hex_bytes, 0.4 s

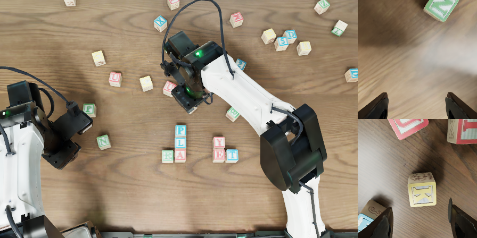R 57 832 337, -4 100 6, 77 -1 64, 49. L -252 796 187, 6 100 5, 77 -1 -64, 51. Camera 900, 3 95 32, 100 -3 0

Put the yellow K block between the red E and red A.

7E881C9AA7D873976783E800800800800800800805
